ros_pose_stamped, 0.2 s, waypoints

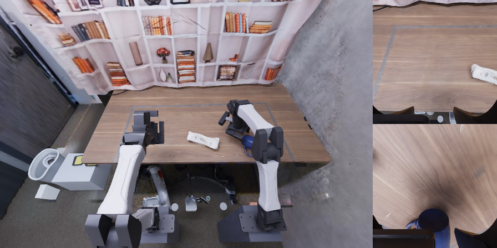R 426 -264 68, 1 -26 -97, 79 -59 16, 72. L 330 247 205, 69 1 -72, 0 -100 -1, 73. Camera -68 77 822, 62 1 -78, -1 -100 -2
right_pose: {position: {x: 0.4257, y: -0.2643, z: 0.0681}, orientation: {x: 0.889, y: 0.439, z: -0.054, w: 0.118}}
right_gripper: {position: 0.0720}
left_pose: {position: {x: 0.3300, y: 0.2475, z: 0.2048}, orientation: {x: -0.928, y: 0.004, z: -0.373, w: 0.005}}
left_gripper: {position: 0.0730}

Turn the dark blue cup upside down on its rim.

right_pose: {position: {x: 0.4249, y: -0.2649, z: 0.0498}, orientation: {x: 0.895, y: 0.432, z: -0.044, w: 0.106}}
right_gripper: {position: 0.0740}
left_pose: {position: {x: 0.3298, y: 0.2474, z: 0.2044}, orientation: {x: -0.928, y: 0.004, z: -0.373, w: 0.005}}
